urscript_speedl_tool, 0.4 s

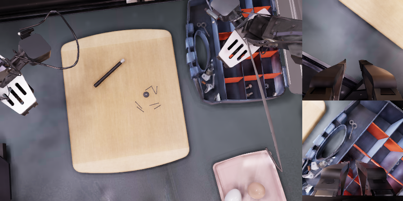R 196 824 270, -18 96 22, 70 -3 71, 11. L -290 765 142, 0 100 0, 68 0 -73, 21. Camera 888, 0 99 16, 100 0 0

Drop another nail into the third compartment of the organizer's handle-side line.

speedl(in_tool([0.044, -0.103, -0.060, -0.02, 0.00, 0.03]), a=5) # right
rq_move(158) # right
speedl(in_tool([0.000, 0.000, 0.000, 0.00, 0.00, 0.00]), a=5) # left
rq_move(151) # left
